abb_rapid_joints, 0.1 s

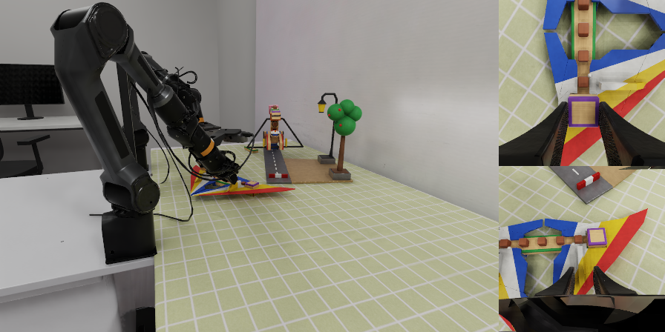R joints 40 74 -23 87 -8 -81, 250 -125 62, 58 33 -74, 51 -86 1, 24. L joints -44 90 -53 -7 40 15, 221 48 65, 16 -22 -96, -84 -55 -1, 31. Camera 32 -842 319, 35 89 -28, 93 -36 1
T_ROB_R: MoveAbsJ [40.2,74.3,-23.0,87.3,-7.7,-81.2], vmax, fine, tool0;
T_ROB_R: g_MoveTo 23.9;
T_ROB_L: MoveAbsJ [-44.2,90.4,-52.9,-7.0,39.9,14.5], vmax, fine, tool0;
T_ROB_L: g_MoveTo 30.6;

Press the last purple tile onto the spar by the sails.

T_ROB_L: MoveAbsJ [-44.1,90.8,-51.0,-7.4,37.9,15.2], vmax, fine, tool0;
T_ROB_L: g_MoveTo 0.0;
